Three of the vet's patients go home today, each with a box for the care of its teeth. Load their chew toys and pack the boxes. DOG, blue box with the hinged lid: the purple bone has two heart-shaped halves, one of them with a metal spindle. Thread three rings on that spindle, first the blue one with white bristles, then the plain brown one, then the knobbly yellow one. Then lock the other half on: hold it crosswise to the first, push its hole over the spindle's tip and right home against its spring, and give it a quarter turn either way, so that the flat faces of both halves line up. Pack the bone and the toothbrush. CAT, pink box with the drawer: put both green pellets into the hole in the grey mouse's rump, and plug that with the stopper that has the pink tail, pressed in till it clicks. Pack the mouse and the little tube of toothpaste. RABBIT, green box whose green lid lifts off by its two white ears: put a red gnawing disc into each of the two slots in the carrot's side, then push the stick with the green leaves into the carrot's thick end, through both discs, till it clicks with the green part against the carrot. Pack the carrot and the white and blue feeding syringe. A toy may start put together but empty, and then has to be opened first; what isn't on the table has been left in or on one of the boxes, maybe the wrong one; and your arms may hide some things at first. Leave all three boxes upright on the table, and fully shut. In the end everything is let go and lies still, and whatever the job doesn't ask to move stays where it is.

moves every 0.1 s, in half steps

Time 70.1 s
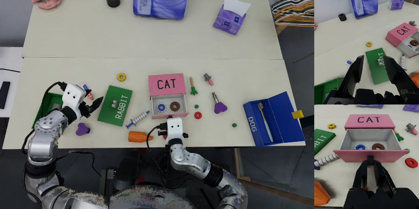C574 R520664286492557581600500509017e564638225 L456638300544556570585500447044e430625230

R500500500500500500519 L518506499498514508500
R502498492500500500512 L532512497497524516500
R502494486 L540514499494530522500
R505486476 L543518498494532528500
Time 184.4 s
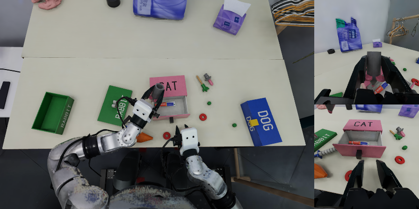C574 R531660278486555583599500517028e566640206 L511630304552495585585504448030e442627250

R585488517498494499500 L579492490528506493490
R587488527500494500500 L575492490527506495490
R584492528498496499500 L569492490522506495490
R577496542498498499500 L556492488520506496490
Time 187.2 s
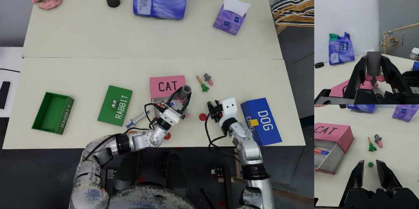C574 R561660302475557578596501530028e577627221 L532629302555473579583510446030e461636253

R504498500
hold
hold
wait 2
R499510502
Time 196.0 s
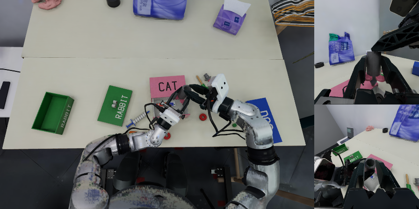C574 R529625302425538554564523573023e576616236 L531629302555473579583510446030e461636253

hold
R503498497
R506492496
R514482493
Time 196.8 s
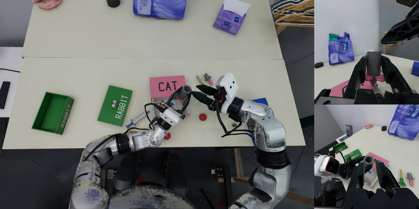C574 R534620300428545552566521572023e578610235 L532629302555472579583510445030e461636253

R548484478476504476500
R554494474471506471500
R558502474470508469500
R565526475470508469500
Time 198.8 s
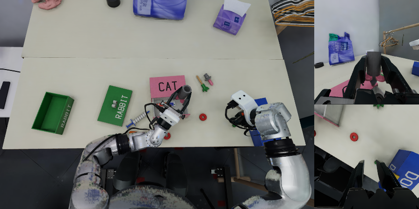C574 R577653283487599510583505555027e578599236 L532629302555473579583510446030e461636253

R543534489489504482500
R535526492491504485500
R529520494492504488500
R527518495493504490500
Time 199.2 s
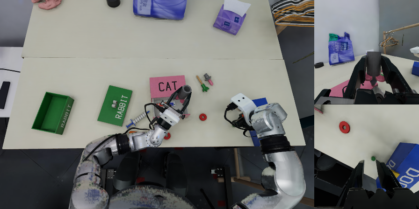C574 R582657281494600505584502554027e577601238 L532629302555473579583510446030e461636253

R524516496495504491500
R522514495495502491500
R518512495497502492500
R519512498497502492500
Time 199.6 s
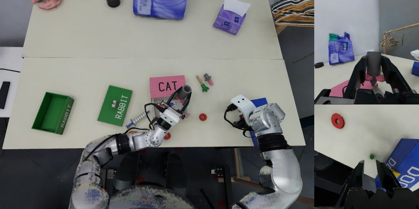C574 R584660280498600502585501553027e577602239 L532629302555473579583510446030e461636253

R519512498496502494500
R519508498496502494500
R515504496498502495500
R510502498
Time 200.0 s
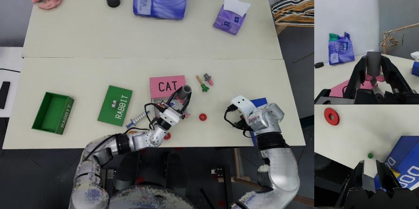C574 R586661280500600500585500553027e576603239 L532629302555473579583510446030e461636253

R507500499
R507500499
R507500499
R506500501
R504500500
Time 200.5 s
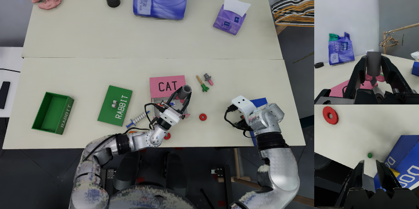C574 R586661280501600500585499552027e576603239 L532629302555473579583510446030e461636253

hold
hold
hold
R500508500
R500516500500496500500
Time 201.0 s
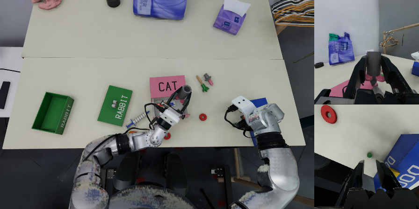C574 R587662279501600500585499553027e576603239 L532629302555473579583510446030e461636253

R499526502
R498526504502494501500
R498524504
R498516504
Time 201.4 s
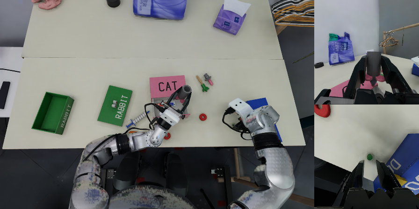C574 R587667279502600499584499555027e576606240 L532629302555473579583510446030e461636253

R497514505501498503500
R497514505
R498516504
R500512500
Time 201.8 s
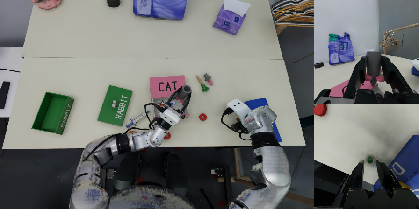C574 R587670279501600499583500556027e575608240 L532629302555473579583510446030e461636253

R499508502
R498506504
R498504504
hold
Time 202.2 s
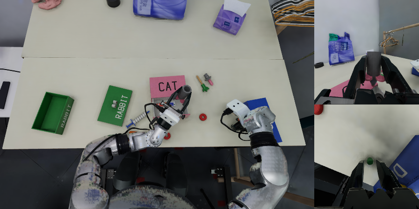C574 R587671279501600499583499556027e574608240 L532629302555473579583510446030e461636253

R497500501502498501493
R497500501502498501493
hold
hold
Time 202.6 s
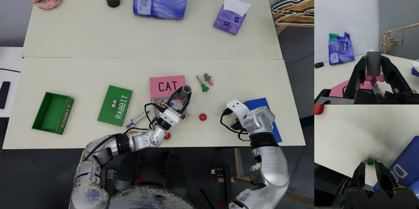C574 R587671279501600500583499556020e575608240 L532629302555473579583510446030e461636253

hold
hold
R500500500500500500480
R500500500500500500480
R500500500500500500487
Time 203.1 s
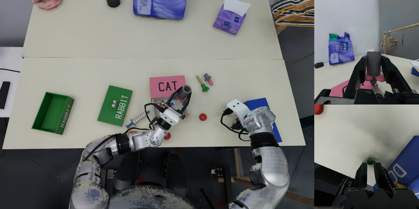C574 R587671280501600500583499556014e575608240 L532629302555473579583510446030e461636253

R500500500500500500487
R500500500500500500487
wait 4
R500492500
R500484500
R498466499
R497452501
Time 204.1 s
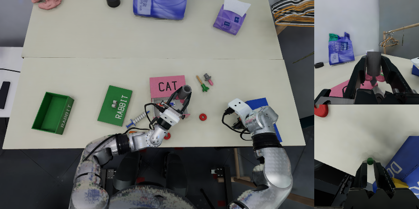C574 R587667280501600501583499556014e576606239 L532629302555473579583510446030e461636253

R484440506503498503490
R468436512505496509490
R444428521511492514490
R423422528515490520490
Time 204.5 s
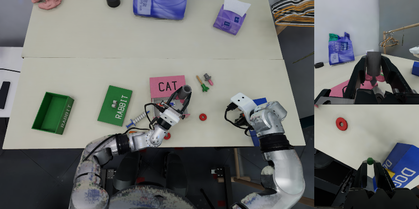C574 R581655282496600506581500558014e577600239 L532629302555473579583510446030e461636253

R412414534518490524490
R411412536520490524490
R412410534520490524490
R412410534519488526490
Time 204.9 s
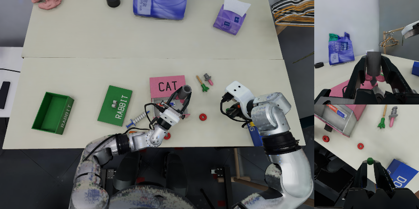C574 R567640289482597516577504563014e576594240 L532629302555473579583510446030e461636253

R411410536519488526490
R409410535519488526490
R411412536519490526490
R412414534519490526490
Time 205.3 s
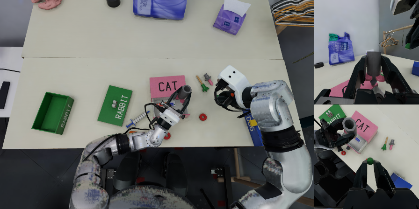C574 R551625295467591525572507570014e572590243 L532629302555473579583510446030e461636253

R412438532513492528490e469476523
R421462528507492528490e470486522
R433480522502494525490
R456490515501494516490
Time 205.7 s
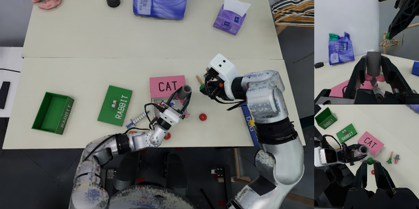C574 R539619300453584527567515573014e567588247 L532629302555473579583510446030e461636253

R464492512502496514490
R465498510501496512490
R465504510499496511490
R470504508499496511490
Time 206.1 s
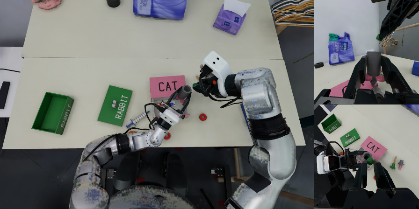C574 R534620302447581526565518574014e565589249 L532629302555473579583510446030e461636253

R475502506500496509490
R478502505500496509490
R483504503500498504490
R487508500
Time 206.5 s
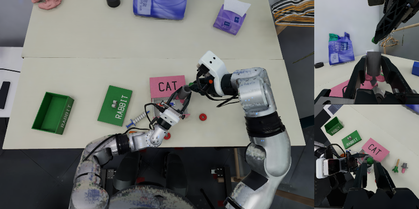C574 R531621302445579526564521574014e564590250 L532629302555473579583510446030e461636253

R487510499
R488506497
R489500499
R490496498
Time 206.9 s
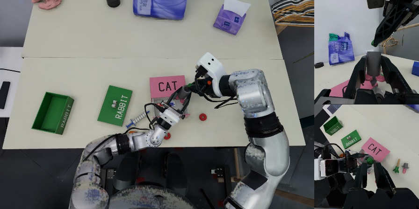C574 R531622302445579526564521574014e564591250 L532629302555473579583510446030e461636253

R492496498
R492496498
R494496499
R494498499
R496498500
R496498500
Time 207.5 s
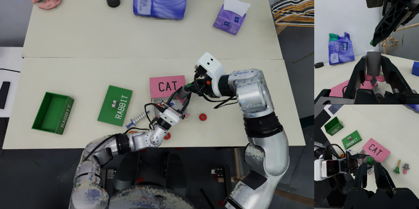C574 R530622302444579525563521574014e564591250 L532629302555473579583510446030e461636253

hold
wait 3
R499504497499500502490
R499510497
R499512497498500504490
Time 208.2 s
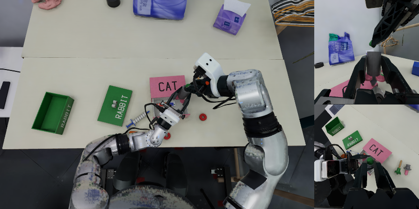C574 R529623302443579525563522575014e564592250 L532629302555473579583510446030e461636253

R502514496
R501516498
R501512498
R503506499
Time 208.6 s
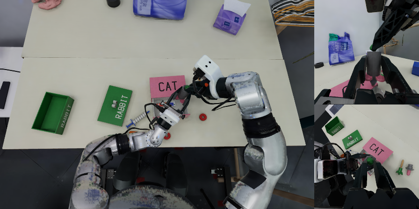C574 R529625302443578524563523574014e565594250 L532629302555473579583510446030e461636253

hold
R503502499
R503502499
R503504499
R503504499
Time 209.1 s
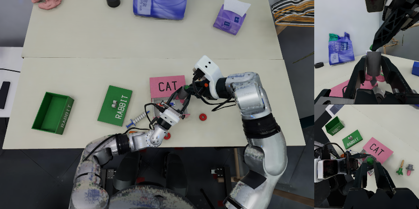C574 R529625301443578524563523574014e565594250 L532629302555473579583510446030e461636253

hold
hold
hold
R500500500500500500514
R500500500500500500510
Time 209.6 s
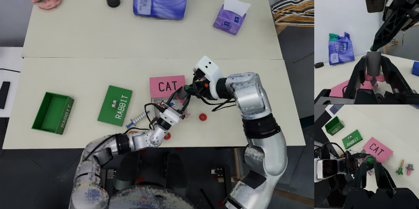C574 R529625301443578525563523574019e565594250 L532629302555473579583510446030e461636253

R500500500500500500507
hold
R502494501
R504488500
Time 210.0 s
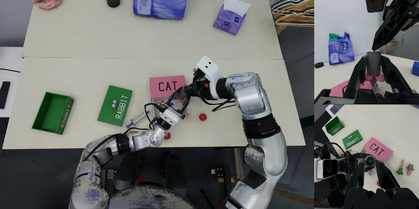C574 R529625301442578524563524574023e565593250 L532629302555473579583510446030e461636253

R512478499
R518470499
R527474508505508498500
R534480513510516498500
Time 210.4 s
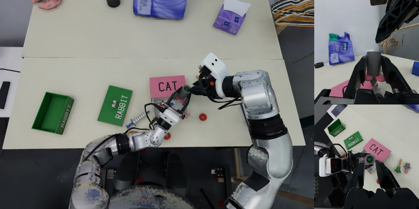C574 R532620302442577527564523573023e566592249 L532629302555473579583510446030e461636253

R543488522519528498500
R546492525522534499500
R544504529523536502500
R544510533524536500500
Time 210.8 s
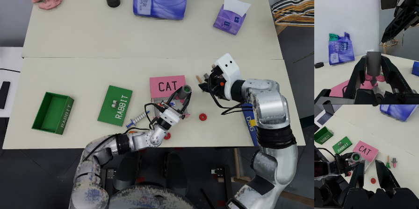C574 R541622306451574546579514560023e571596245 L532629302555473579583510446030e461636253

R542530533521534498500
R539542531516532499500
R531544528514528498500
R528544530516526499500
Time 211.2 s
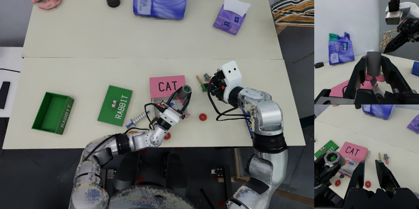C574 R549632311463571560589509544023e573606243 L532629302555473579583510446030e461636253

R531548532516526499500
R532550530514526498500
R536550532515528496505
R540554532514530493505
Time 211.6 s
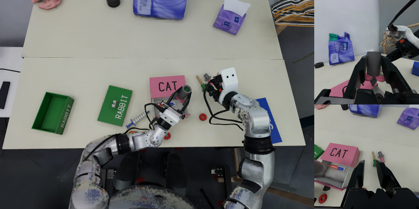C574 R554643315474568569595507529026e572616241 L532629302555473579583510446030e461636253

R540554532513528495500
R539550531513526495500
R536546527511524494500
R529538522511522494500
